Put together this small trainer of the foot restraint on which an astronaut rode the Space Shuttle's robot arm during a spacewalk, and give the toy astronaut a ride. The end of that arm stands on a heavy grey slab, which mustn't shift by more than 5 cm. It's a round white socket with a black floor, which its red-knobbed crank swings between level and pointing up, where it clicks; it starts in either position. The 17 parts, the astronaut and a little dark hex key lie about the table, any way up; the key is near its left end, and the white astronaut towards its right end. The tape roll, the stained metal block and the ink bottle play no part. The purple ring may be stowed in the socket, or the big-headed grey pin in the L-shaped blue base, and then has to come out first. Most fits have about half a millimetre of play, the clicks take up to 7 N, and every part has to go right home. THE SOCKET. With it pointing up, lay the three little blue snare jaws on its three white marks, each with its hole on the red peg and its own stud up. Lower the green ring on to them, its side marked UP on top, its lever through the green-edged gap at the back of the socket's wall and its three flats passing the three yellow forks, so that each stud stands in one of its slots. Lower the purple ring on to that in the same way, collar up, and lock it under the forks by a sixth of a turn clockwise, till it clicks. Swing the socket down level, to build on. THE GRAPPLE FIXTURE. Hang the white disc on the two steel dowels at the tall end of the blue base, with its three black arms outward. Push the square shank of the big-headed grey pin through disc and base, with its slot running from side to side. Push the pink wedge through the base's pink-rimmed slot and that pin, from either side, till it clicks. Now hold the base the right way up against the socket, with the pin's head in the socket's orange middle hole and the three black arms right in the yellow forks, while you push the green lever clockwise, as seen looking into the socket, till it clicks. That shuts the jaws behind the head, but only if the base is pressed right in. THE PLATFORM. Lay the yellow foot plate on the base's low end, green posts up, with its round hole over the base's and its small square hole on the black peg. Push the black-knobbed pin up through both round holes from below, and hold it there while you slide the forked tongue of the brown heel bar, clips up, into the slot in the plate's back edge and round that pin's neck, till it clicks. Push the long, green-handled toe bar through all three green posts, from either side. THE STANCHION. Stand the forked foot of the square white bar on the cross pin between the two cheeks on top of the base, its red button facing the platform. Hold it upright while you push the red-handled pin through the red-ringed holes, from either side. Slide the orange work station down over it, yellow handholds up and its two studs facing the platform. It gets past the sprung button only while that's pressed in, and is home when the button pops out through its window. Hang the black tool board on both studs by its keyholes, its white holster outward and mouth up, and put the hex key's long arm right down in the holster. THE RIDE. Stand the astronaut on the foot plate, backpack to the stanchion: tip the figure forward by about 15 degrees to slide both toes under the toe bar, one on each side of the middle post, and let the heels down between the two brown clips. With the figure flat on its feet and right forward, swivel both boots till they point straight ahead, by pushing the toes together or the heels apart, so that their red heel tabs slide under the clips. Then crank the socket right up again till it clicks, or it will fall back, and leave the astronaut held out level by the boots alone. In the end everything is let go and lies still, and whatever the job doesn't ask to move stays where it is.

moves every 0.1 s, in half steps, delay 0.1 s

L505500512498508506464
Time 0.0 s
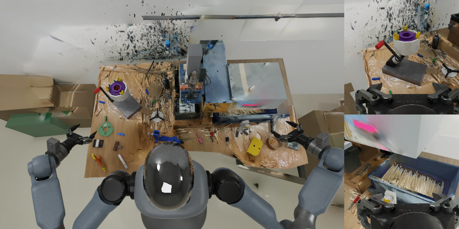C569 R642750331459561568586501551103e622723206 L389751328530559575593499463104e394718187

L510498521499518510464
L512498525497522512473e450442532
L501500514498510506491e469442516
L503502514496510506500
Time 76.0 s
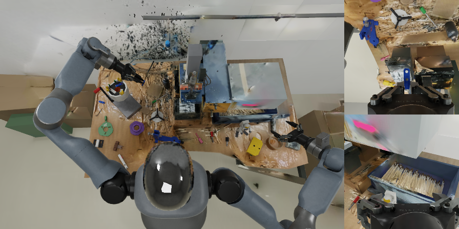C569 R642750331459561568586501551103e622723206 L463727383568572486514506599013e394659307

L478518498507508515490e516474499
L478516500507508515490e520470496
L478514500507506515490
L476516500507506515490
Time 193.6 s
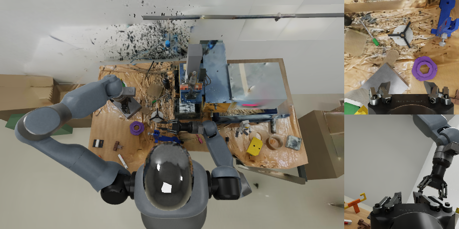C569 R478758332401484501508456590024e589777249 L438769362506600505502505400072e394644293

L503524484500494500500
L505526482498494500500
L503522484e517490509
L503522486498496500500e523486512
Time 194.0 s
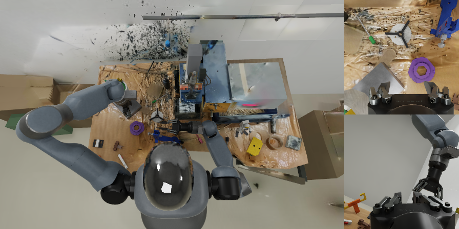C569 R478758332401484501508456590024e589777249 L439774359505600505506504400072e395645295

L499522488500496502500
L499526486498494502500
L501530482496494500500
L503528484498496500500e523492516
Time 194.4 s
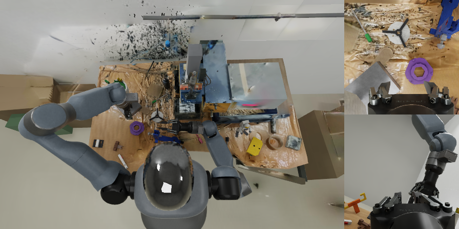C569 R478758332401484501508456590024e589777249 L439779357504600504510503401072e398644297

L503526484498496502500e531486516
L499526484498496504500
L499522488
L501524484498496500500e521494514
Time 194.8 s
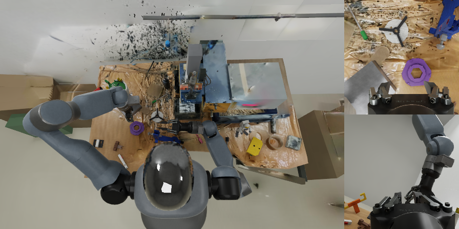C569 R478758332401484501508456590024e589777249 L440784354503600503513503401072e402643300

L501524486498494500500e527492516
L497528484
L499528484498496502500
L501528484e522502520
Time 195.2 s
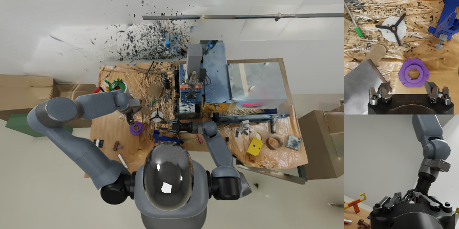C569 R478758332401484501508456590024e589777249 L440789352503600502517502401072e405643303

L503528486498496502500e528500522
L499528486
L499524486498496502500
L499520488
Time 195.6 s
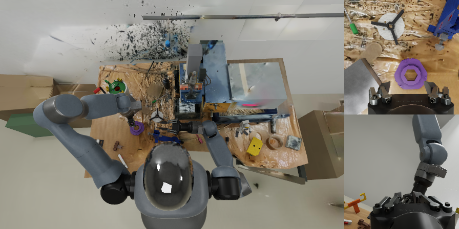C569 R478758332401484501508456590024e589777249 L440794349502600502519501402072e408644307

L500520494e525500518
L502520494e530498520
L498518496498498502500
L498516496
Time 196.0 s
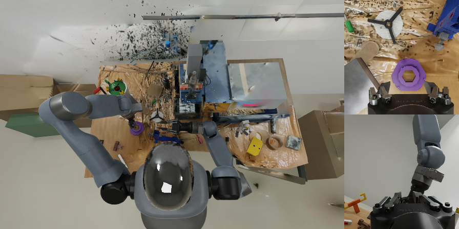C569 R478758332401484501508456590024e589777249 L440798348501600501521501402072e411644310

L498514500
L500512500
L502512500e517502511
L502510500e519500511
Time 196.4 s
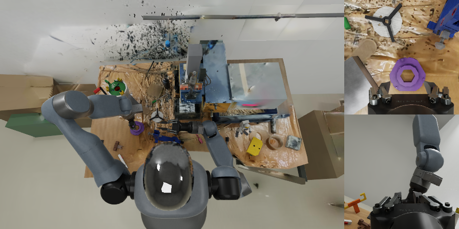C569 R478758332401484501508456590024e589777249 L440801347501600500521500402072e412646312

L498510500
L498510498
L498510498
L500510498
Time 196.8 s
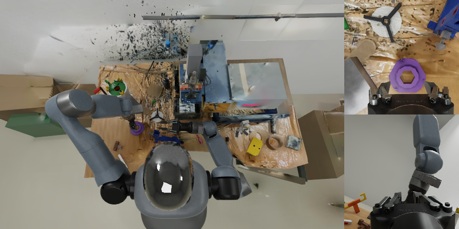C569 R478758332401484501508456590024e589777249 L440803347501600500521500402072e414647313

L500510498500498500500
L500510500
L500510500e513502509
L500508500e515502509
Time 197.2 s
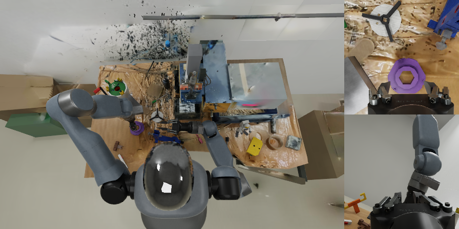C569 R478758332401484501508456590024e589777249 L440805346501600500522500402072e414648314

L498508500
L498508500
L498504500
hold
